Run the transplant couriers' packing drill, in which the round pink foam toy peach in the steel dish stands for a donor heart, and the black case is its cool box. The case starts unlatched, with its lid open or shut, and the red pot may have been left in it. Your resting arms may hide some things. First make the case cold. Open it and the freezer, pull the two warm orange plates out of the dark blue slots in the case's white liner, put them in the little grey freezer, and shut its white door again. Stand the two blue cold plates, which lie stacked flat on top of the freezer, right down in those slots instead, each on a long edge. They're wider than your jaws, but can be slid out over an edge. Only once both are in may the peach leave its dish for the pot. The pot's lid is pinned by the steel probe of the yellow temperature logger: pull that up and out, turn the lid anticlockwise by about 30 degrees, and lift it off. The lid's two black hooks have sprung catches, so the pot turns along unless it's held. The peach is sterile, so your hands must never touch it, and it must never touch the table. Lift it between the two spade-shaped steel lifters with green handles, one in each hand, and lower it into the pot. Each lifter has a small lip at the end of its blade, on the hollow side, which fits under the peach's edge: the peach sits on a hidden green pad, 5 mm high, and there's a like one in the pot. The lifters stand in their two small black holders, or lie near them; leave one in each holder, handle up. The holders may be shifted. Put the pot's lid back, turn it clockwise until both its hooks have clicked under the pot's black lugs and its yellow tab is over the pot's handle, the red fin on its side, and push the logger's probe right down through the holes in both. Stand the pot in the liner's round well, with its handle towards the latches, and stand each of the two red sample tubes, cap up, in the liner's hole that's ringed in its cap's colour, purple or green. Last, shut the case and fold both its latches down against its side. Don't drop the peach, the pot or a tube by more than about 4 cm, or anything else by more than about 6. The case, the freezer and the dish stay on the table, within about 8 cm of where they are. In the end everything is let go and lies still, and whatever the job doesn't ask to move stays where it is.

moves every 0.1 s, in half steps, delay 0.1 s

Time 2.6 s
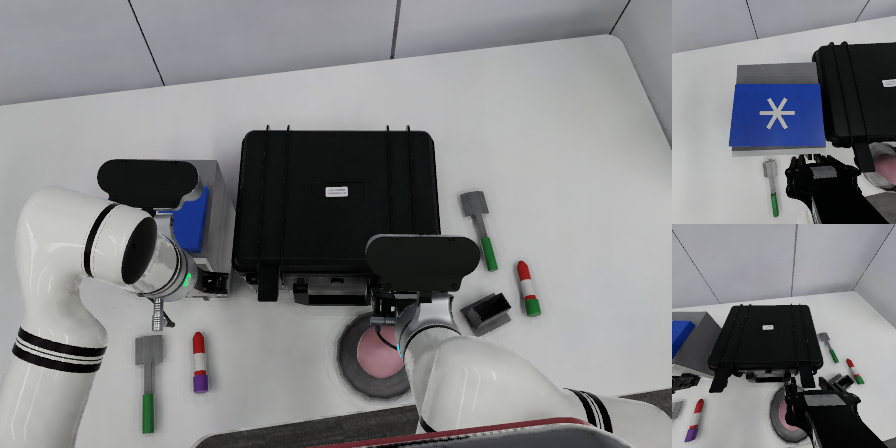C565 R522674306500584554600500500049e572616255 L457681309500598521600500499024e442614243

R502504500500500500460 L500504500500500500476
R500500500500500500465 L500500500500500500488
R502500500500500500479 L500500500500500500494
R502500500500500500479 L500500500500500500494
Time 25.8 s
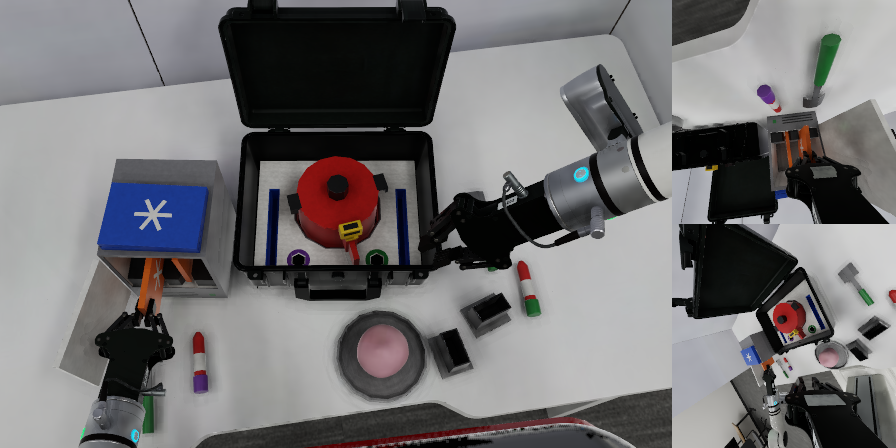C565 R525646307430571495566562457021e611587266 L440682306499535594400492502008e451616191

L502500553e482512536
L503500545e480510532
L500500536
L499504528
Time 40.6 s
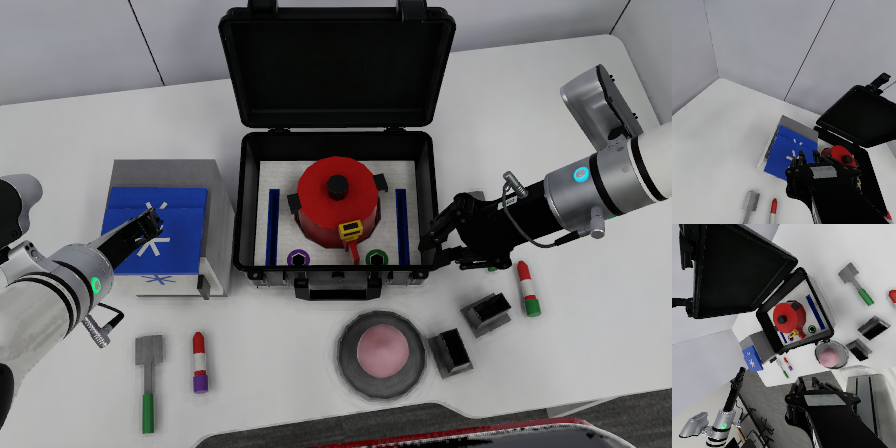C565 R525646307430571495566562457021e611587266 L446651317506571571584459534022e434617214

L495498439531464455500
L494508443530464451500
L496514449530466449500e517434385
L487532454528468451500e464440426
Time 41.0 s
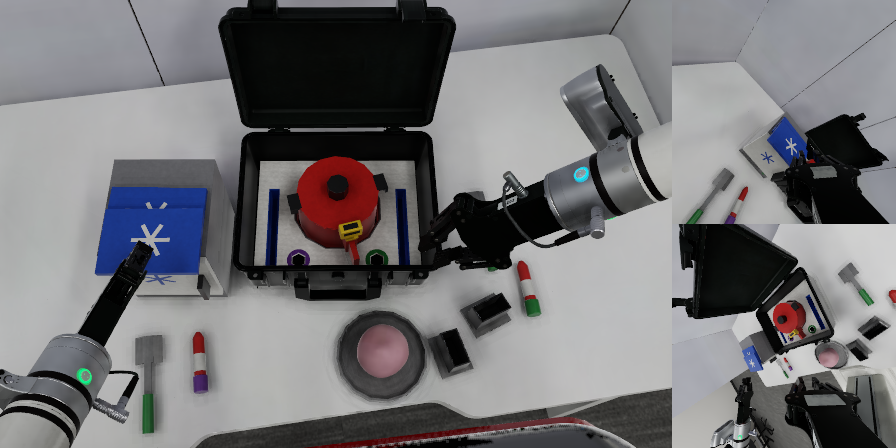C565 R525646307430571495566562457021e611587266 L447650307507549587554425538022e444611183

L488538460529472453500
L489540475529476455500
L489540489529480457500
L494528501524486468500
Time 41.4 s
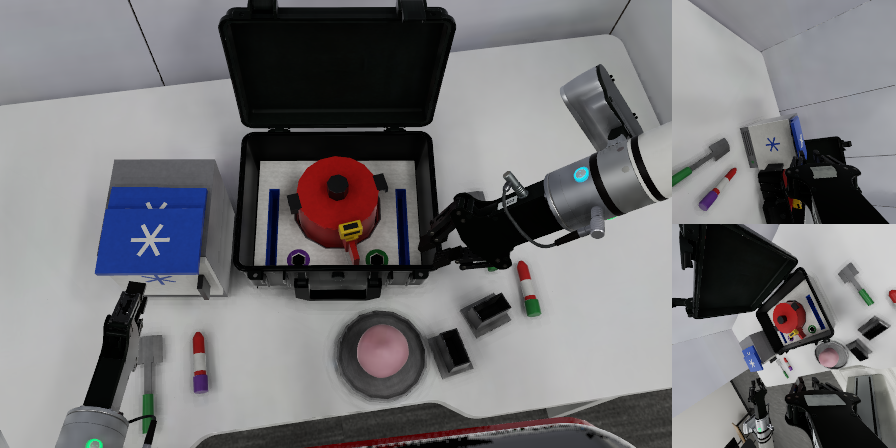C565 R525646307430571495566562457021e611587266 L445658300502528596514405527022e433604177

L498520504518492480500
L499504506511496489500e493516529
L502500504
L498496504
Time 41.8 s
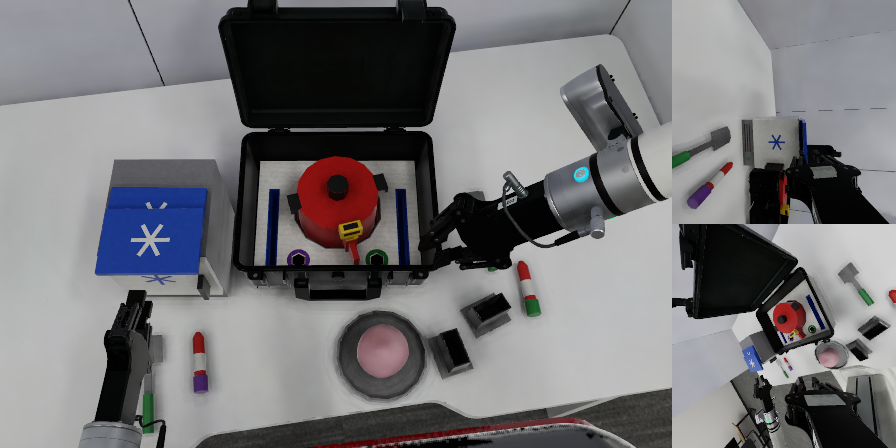C565 R525646307430571495566562457021e611588266 L445662300500518598500402518022e430609185

hold
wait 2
R490492495499498510500 L498502516
R479486488500496522500 L498506532
R462476476498492538500 L501508544
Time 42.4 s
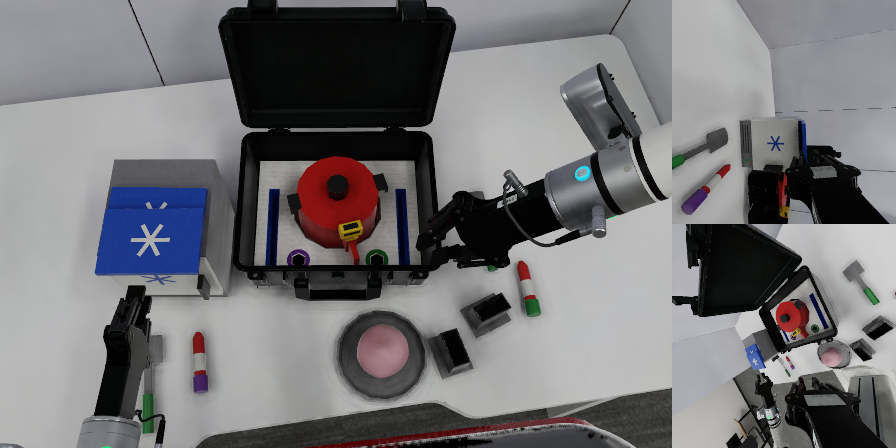C565 R523645307427568495563565458021e610589265 L444662302500517598500402517022e429609187

R451468466497490550500 L501508546
R442462461496490558500 L502506540
R438460457495490562500 L500504532
R446464464494492554500 L502496518500500500478
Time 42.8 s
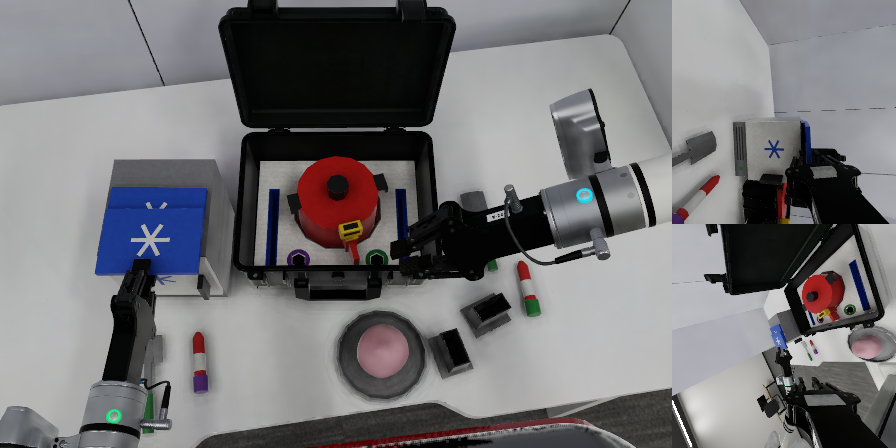C565 R514637302408538489539585464021e605599261 L444664310500517599500401517022e430612193

R453470469495494544500 L501486506500500500478
R466476480497496530500 L500482502500500498490
R475482485498496522500 L498490500498500500492
R487490494501498512500 L496496500498500500493
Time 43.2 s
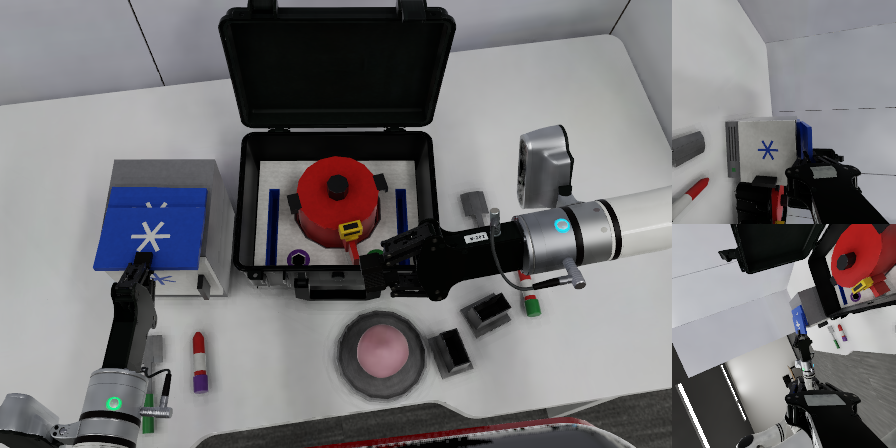C565 R506632296402511485516592464021e596606259 L445661312501517599500401517008e430612193

R492496495 L496500498500500500493
L498482500
L498466500
L517448488501514492493
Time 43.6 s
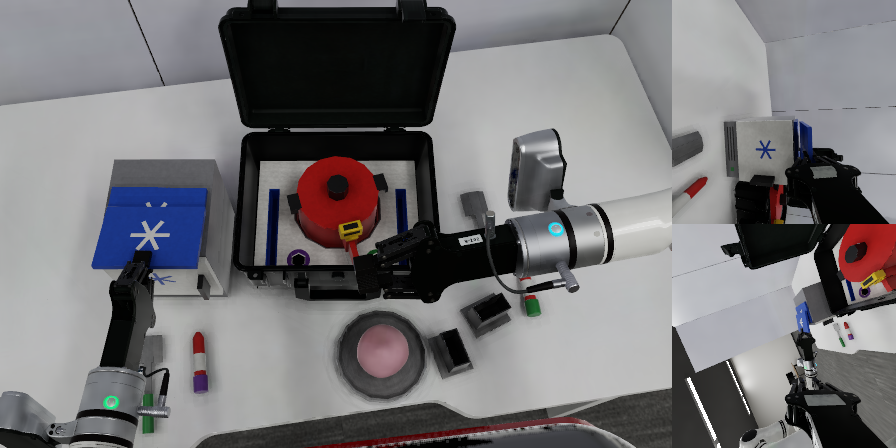C565 R505632296402508484513592464021e594607260 L445659312501517599500401517008e428611192

L539446472500530486493
L567446457498550482493
L588448449498564478493
L590444446498570480493
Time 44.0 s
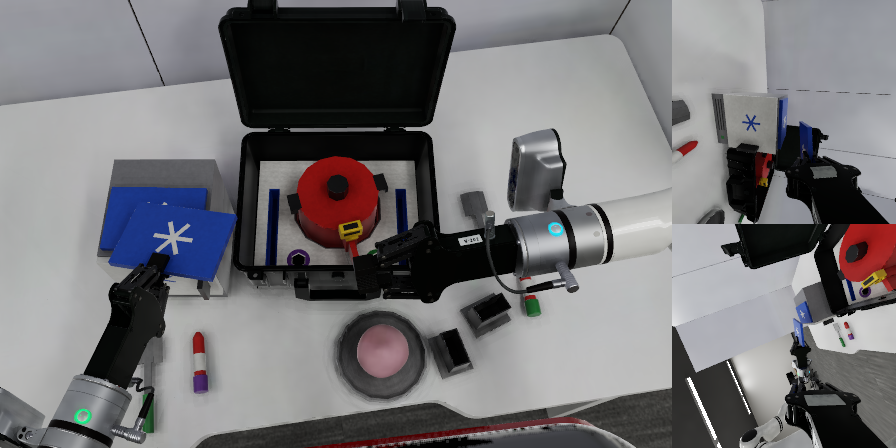C565 R505631296402508484513592464021e594607260 L456648306530516594490403520008e412600193

L591442444498570480493
L582448451498564484493
L575454454498558484493
L560460462497546488493
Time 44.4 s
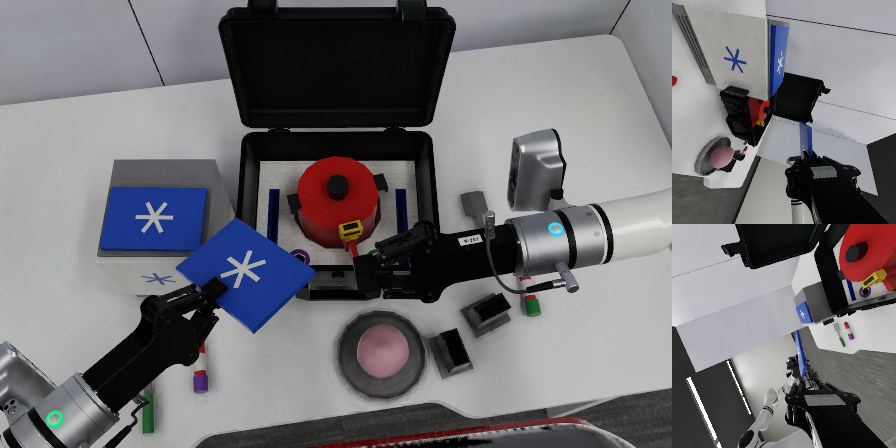C565 R505631296402508484513592464021e594607260 L475637294572511569485406530008e395586214

L552468469497540490493
L536476480497528492493e501498526
L526482487500518496493e504504504
L513494491500508498493
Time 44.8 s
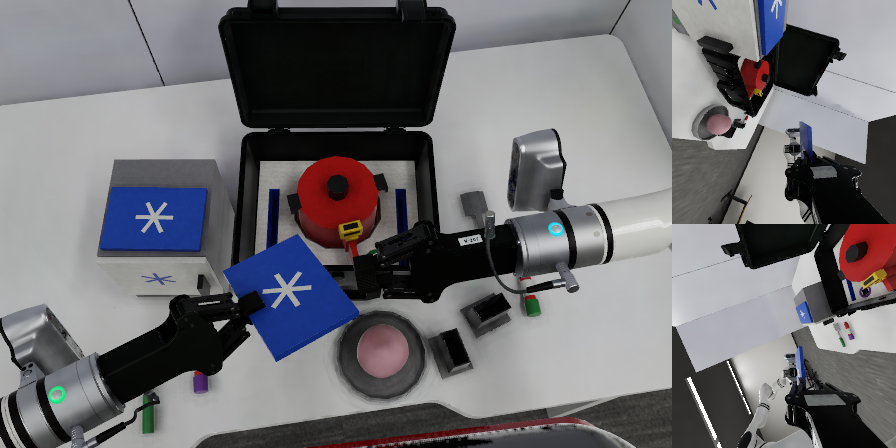C565 R505631296402508484513592464021e594607260 L484632289587507549487408536008e393582225

L504498496
L502496500
L502496500
L502496500
L502496500
L502496498
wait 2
R486502496
R472502495498498502500
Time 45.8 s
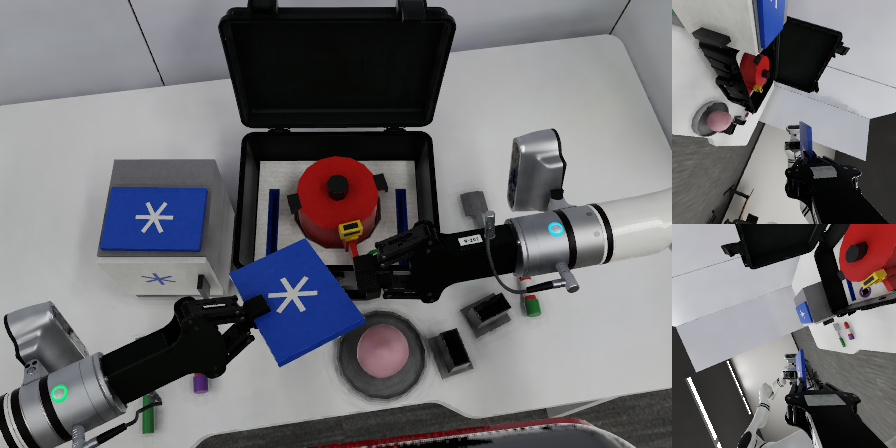C565 R505631296402507484513592464021e594607260 L485631288588506547487408537008e394582225

R461504490
R455504489500496500500
R463504492 Le502508486
R472502495 Le502510484
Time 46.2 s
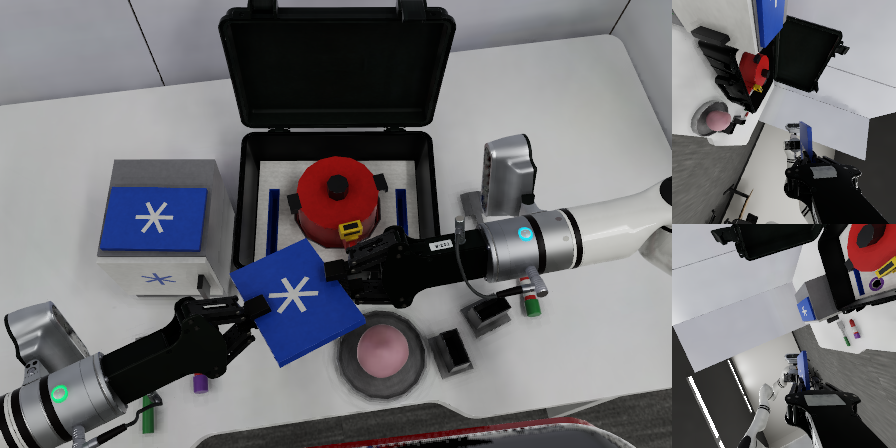C565 R497632294402506483512592463021e591609260 L485631288588506547487408537008e394583225

R484502496500498500479
R494502497500498500479
R498502498500500498490
R498502498500500498493
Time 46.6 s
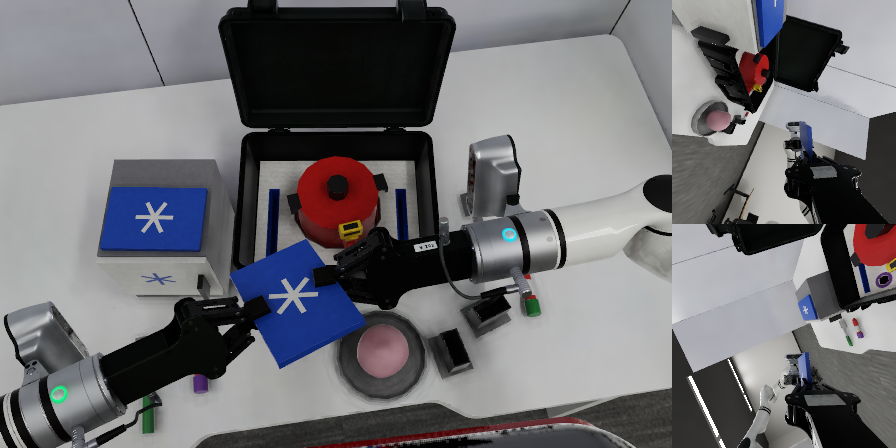C565 R495632294402506482512592463008e589609260 L485631288588506546487408537008e394583223

R500502498500500500493
R500502498500498500493
L502500502500500500515
L500500502500500500515
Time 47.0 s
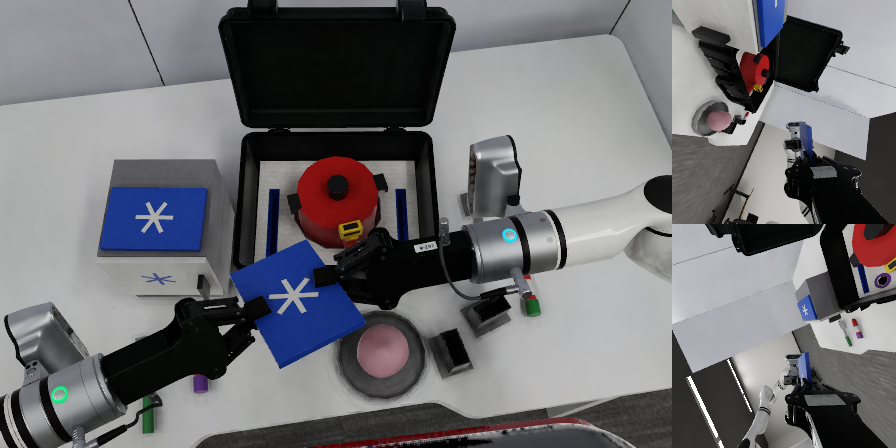C565 R495632294402506482513592463008e589609260 L485631288588506547487408537009e394584223

L500500502500500500512
hold
hold
hold
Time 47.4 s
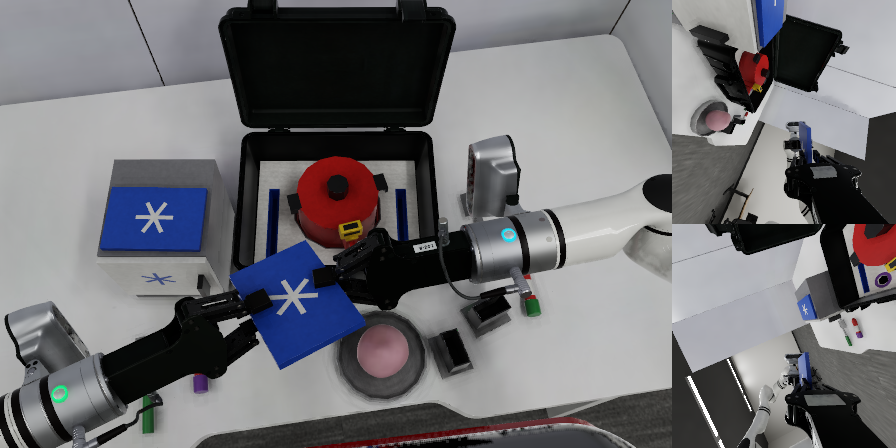C565 R495632294402506482513592463008e589609260 L485631288588506546487408537022e394583223

hold
L489502495
L479500490
L470500483
L464502480
L470504483
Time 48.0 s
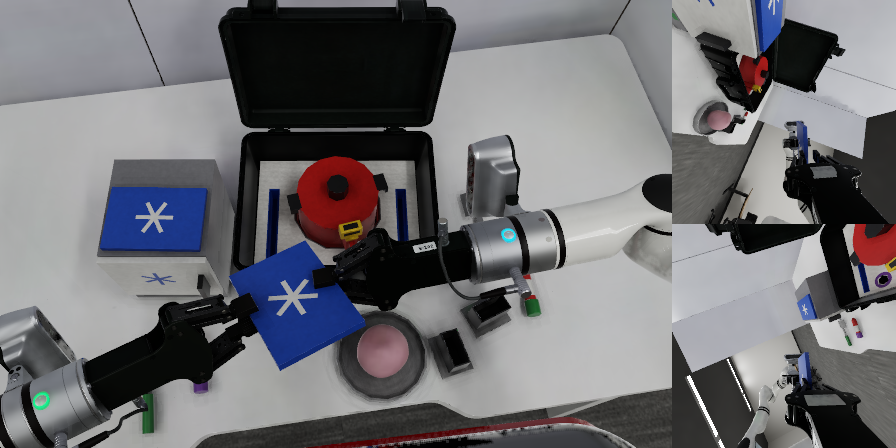C565 R495632294402507482513592463008e589609260 L481630286588505547486408536022e393582222

L477504487e498498482
L479510508504498515514e494486483
L477518530509494527514
R507508511505504490493 L466526555513492548509
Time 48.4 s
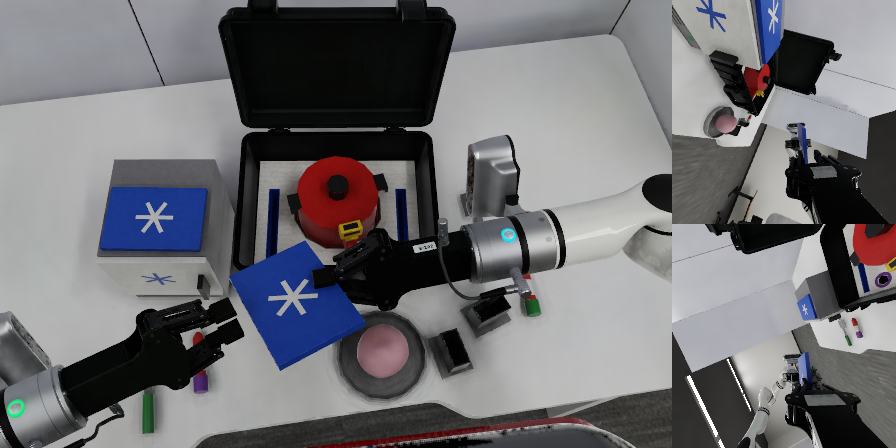C565 R495632294402507482513592463008e590609260 L477631286587510548492406534030e392579219

R513516524512508479493 L456536572515490562500
R529530545522512464493 L448538585518494572500
R540540559530514451493 L446542587516498576500
R550546576537516440493 L444538592514504578500
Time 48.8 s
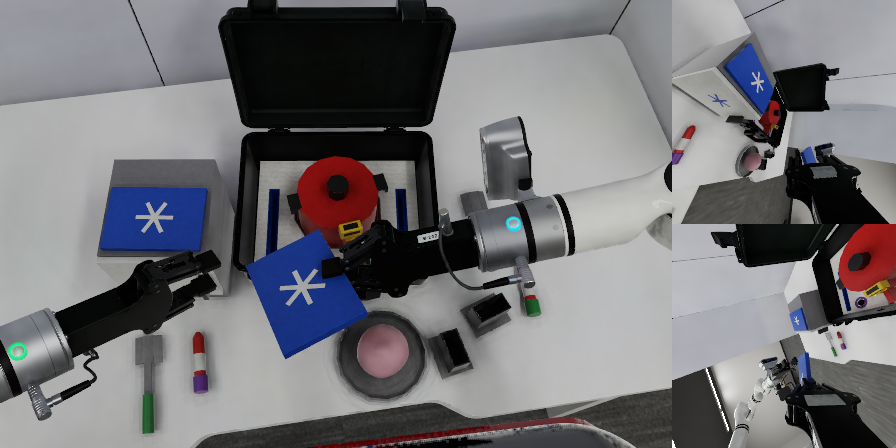C565 R498637299405527488530591472008e595606260 L468639302572542555534409525036e390567224

R555548583541514434493 L444538590511508580500
R557546587544510430493 L446534593507514579500
R553542588542506428493 L448532593503516579500
R550538592540500426493 L449524601502520577500
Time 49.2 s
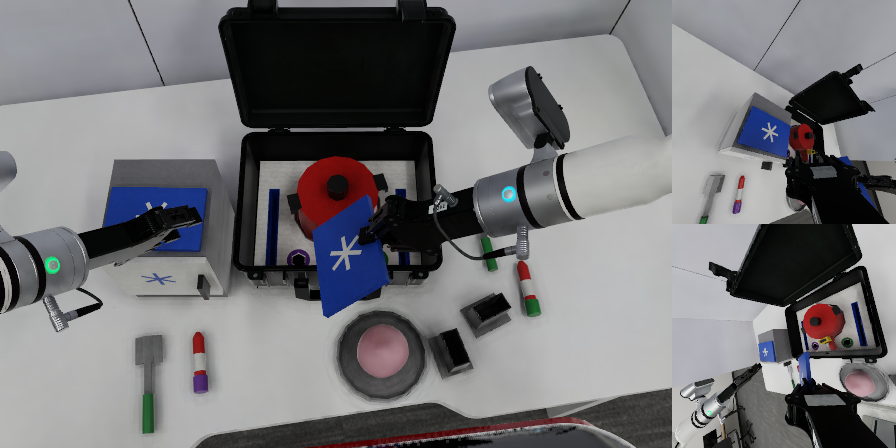C565 R509649314429570508569571487008e603595267 L456649319543573554579441516036e395552245

R526512559525498458493 L478514554496510540500
R522510557523498458493e449476547 L468534549487508545500e554506560
R541536567523500438493e411472561 L463534558484512553500
R536536576524496428493 L478526556485512545500
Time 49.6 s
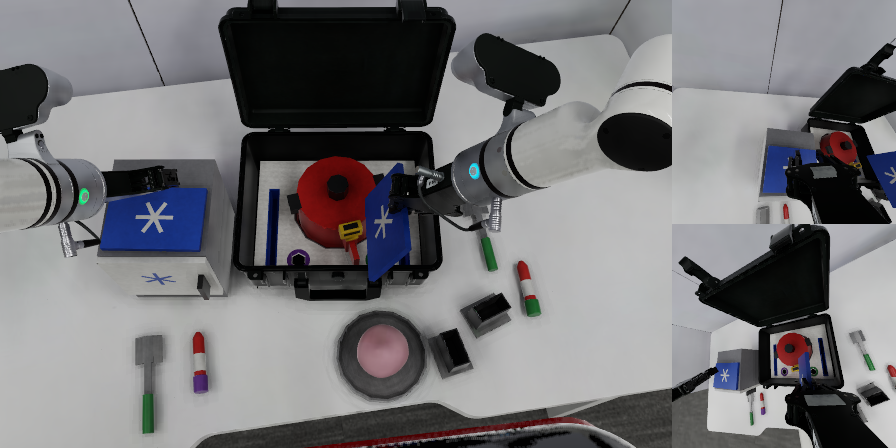C565 R519657327464590523593538497008e594586280 L447653334517586549597478506036e408546262

R519538562518498444493 L482520538490508533500
R507546547513496459493 L485516523491506523500e528538523
R500562520504498480493 L491510511495504511500e501536506
R490568503 L494508499
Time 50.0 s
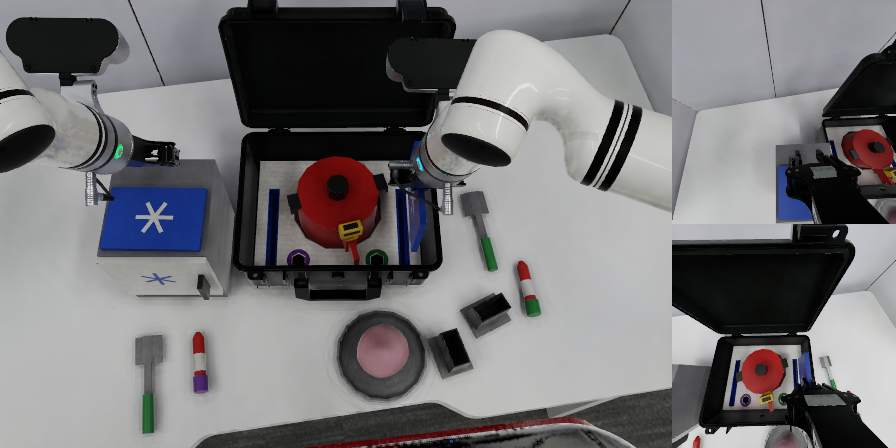C565 R526667339499594534600501500008e574583288 L445656342501590543600499500036e419551271

R490558495 L494506495
R497544494
R494522497 Le487518493
R496508498 L496500500e487518493
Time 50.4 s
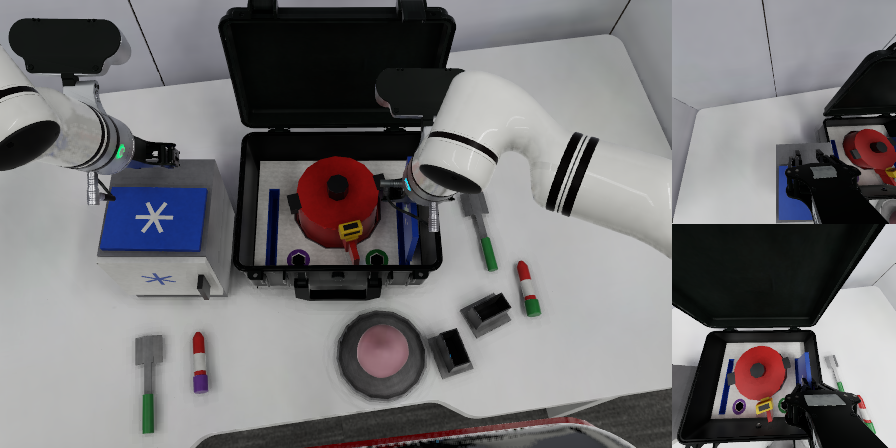C565 R525677339500594534600500500008e570587286 L445657342500591542600500500036e418553271

L492504495
L494502497
L496502498
L496502498
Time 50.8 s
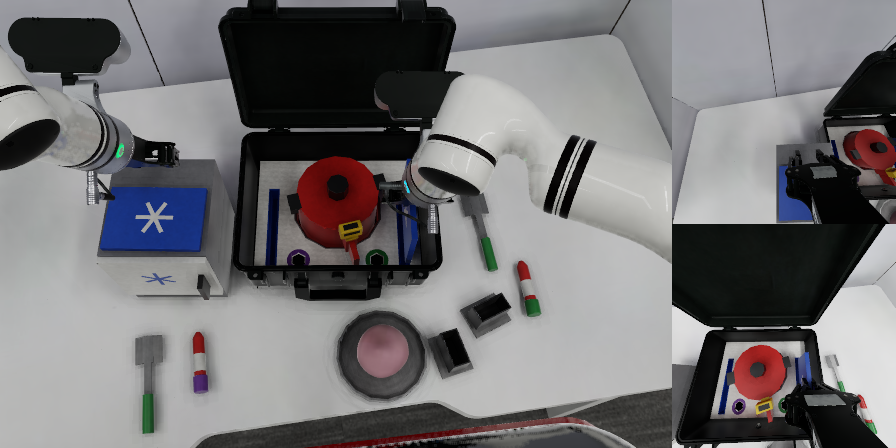C565 R525677339500594534600500501008e570587286 L444657342500591542600500500036e417555270

L496502498
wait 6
R500508500 L498506500
R498516500 L500514500
R498520500 L502518500
R498514498 L502512500e491534493
R500514498 L500512500e489538491
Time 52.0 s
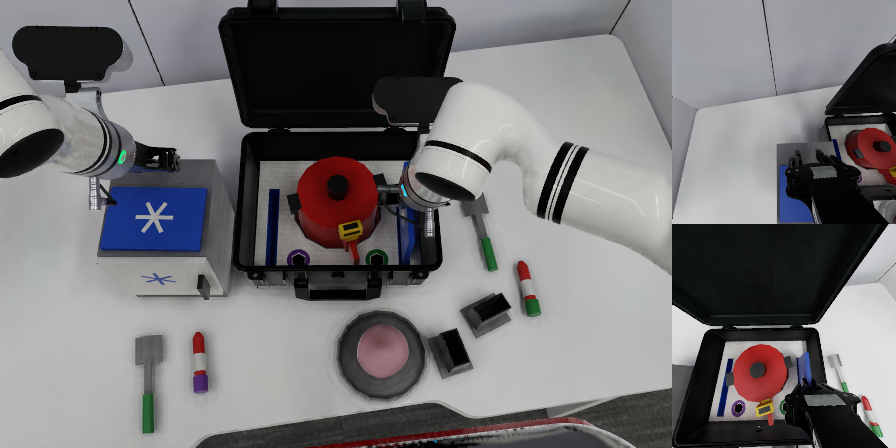C565 R524680339499594534600501501008e569589285 L444659342500591542600500500036e417557270

R502518500 L498518498
R502520498 L500520498
R500520498 L504516500
R500520498 L502516500
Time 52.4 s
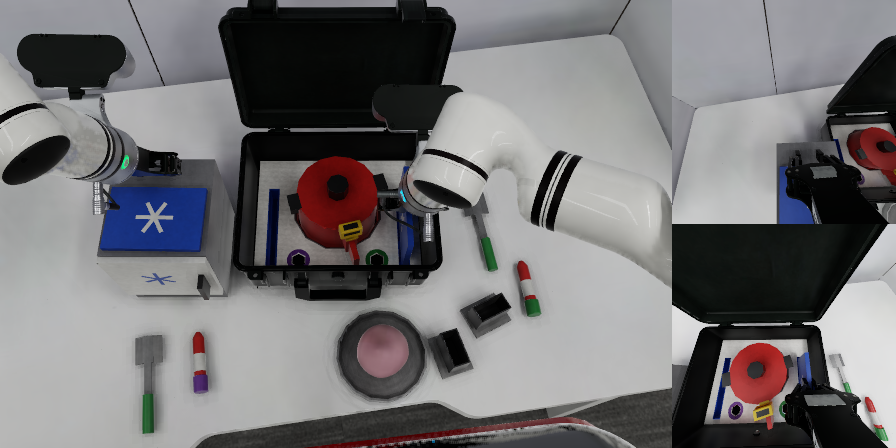C565 R524683339499594534600501500008e568590284 L444662342500591542600500501036e416562269

R500522498 L502516500e500524496
R500520498 L500516500e498526496
R500512498 L500512498
R500506498 L502504500
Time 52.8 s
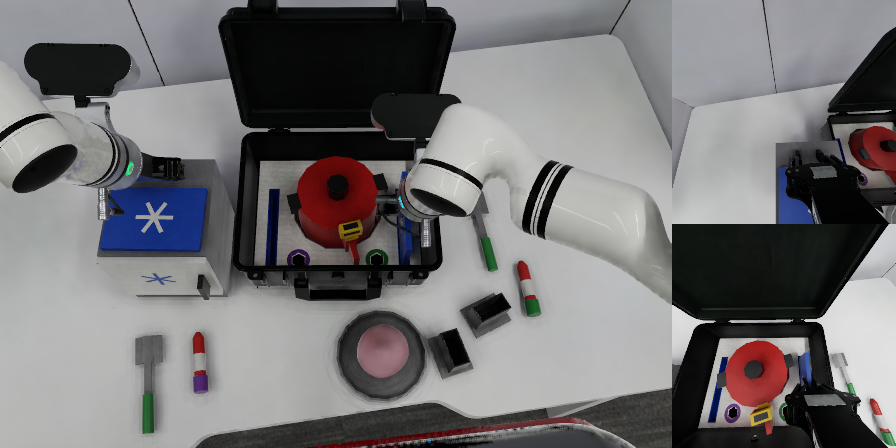C565 R524686339499594534600500501008e567591284 L444665342500591542600500500036e416566269

R500500500 L500500500
R500500500
R502492500
R500490500
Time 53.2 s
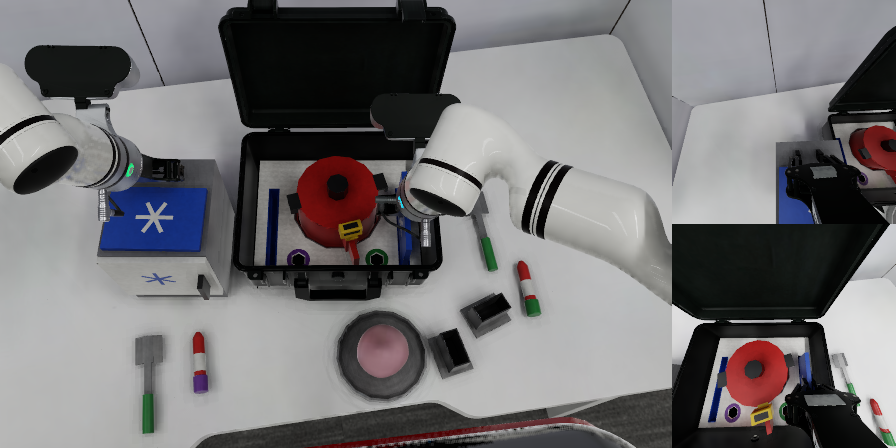C565 R524686339499594534600500501008e567591284 L444665342500591542600500501036e416566269

R500494502
hold
hold
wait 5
R502498500500500500515 L502500484
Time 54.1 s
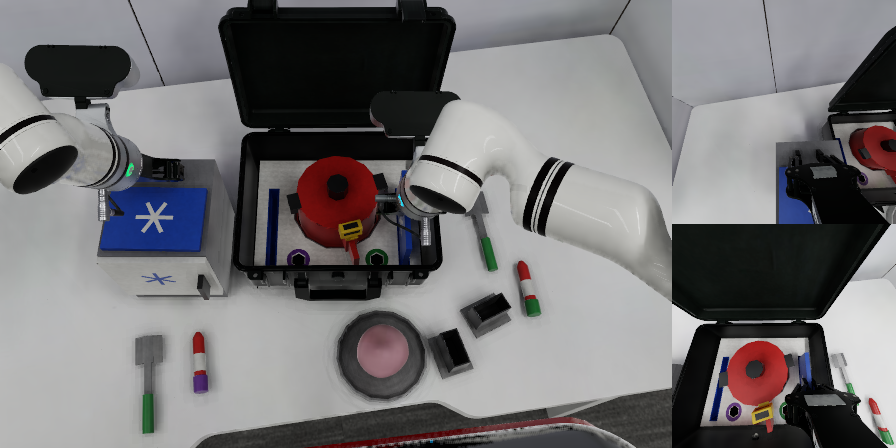C565 R524686340499594534600500501008e567591284 L444665342500591542600500501036e415566268

R502500500500500500515 L501500470
R500500498500500500512 L496502459
L495502457
R501486492 L496502459
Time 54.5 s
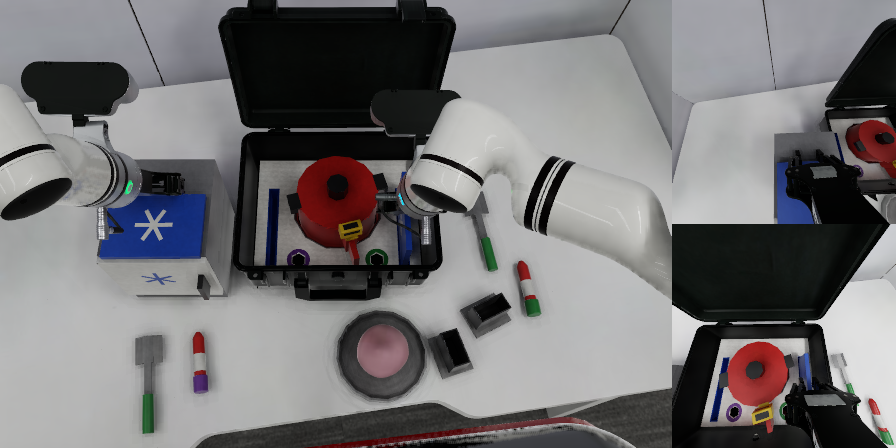C565 R524685340499594534600501501021e567591284 L445665336500590543600499501036e412565266

R503472488 L498502466e482508482
R513452477502492500500 L496502481e487510489
R522438466502486500500 L497504494
R547442455504470500500 L500484502502502500486
